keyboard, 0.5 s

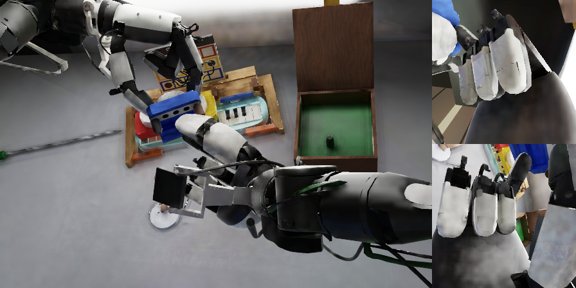R -151 507 424, -28 -28 92, 14 -96 -25, 24, tips 39 100 69, 42 49 74, 22 76 5, 36 77 -8, 48 76 -26. L -178 510 486, 28 19 -94, 95 6 30, 42, tips 37 -100 66, 37 -31 69, 23 -70 6, 37 -68 -8, 51 -65 -21. Camera 719, -18 77 61, 98 22 0

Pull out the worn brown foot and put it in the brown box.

R> d14 f2 w4 q1 z7 L> d1 x42
